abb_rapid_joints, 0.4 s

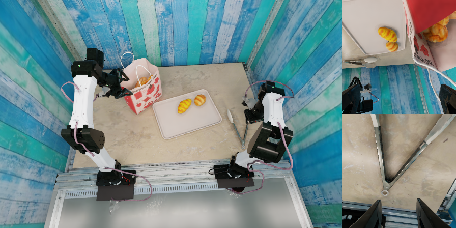R joints -25 84 69 -76 0 -37, 219 -404 136, -1 0 -100, 22 -98 -1, 33. L joints -2 99 116 -86 35 -110, 348 195 315, 27 -58 -76, 96 24 16, 77. Camera -190 11 980, 49 -1 -87, -5 -100 -2
T_ROB_R: MoveAbsJ [-24.6,84.0,69.3,-76.1,0.4,-36.9], vmax, fine, tool0;
T_ROB_R: g_MoveTo 33.4;
T_ROB_L: MoveAbsJ [-2.1,98.8,116.0,-86.3,34.8,-109.5], vmax, fine, tool0;
T_ROB_L: g_MoveTo 77.3;

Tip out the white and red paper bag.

T_ROB_R: g_MoveTo 33.8;
T_ROB_L: MoveAbsJ [-2.3,109.0,128.9,-92.4,37.3,-112.5], vmax, fine, tool0;
T_ROB_L: g_MoveTo 78.3;
